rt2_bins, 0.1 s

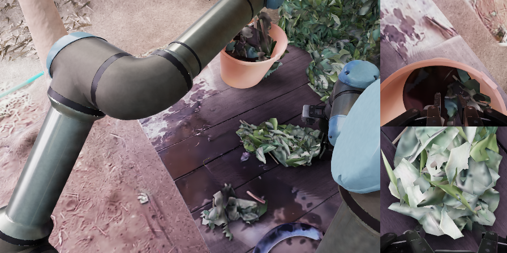R 505 -268 14, 0 0 -100, 100 -9 0, 69. L 812 15 172, 5 -4 -100, 100 -2 5, 27. Camera -11 -23 833, 55 16 -82, 17 -98 -8

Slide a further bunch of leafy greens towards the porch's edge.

0 124 140 128 128 128 118 52 117 142 141 127 114 126 179
